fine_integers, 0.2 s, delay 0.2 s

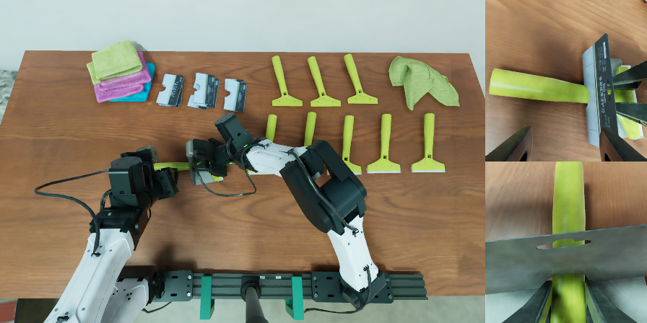R 331 163 18, -7 80 -60, 100 7 -2, 23. L 278 227 96, 64 -17 -75, 13 -94 33, 44. Camera 64 34 794, 34 -1 -94, 0 -100 1
33065,16263,1772,-16073,-16961,-7773,2259,27791,22693,9604,26875,3416,9594,4425

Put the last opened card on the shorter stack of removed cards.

33063,16265,1775,-16070,-16960,-7774,0,28072,22358,10175,26629,3287,9694,4392
